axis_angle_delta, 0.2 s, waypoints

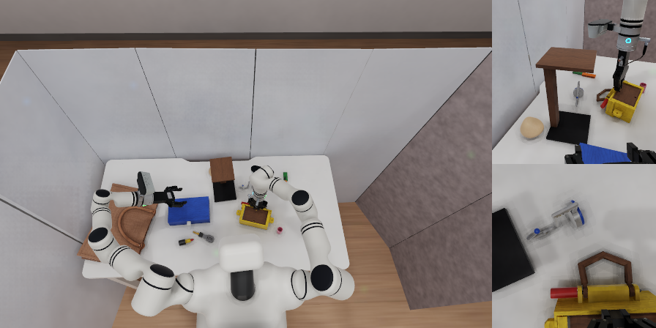R 391 -78 77, -3 1 -100, -27 -96 0, 16. L 404 256 197, 29 -76 -58, -93 -36 1, 62. Camera -106 12 1395, 49 -3 -87, -3 -100 2

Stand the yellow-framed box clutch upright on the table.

right position: 0.0 0.0 0.7; rotation: -0.68 -0.37 -0.64 0.2; gripper: 0.0
left position: 0.0 0.0 0.0; rotation: 0.29 -0.75 -0.59 9.5
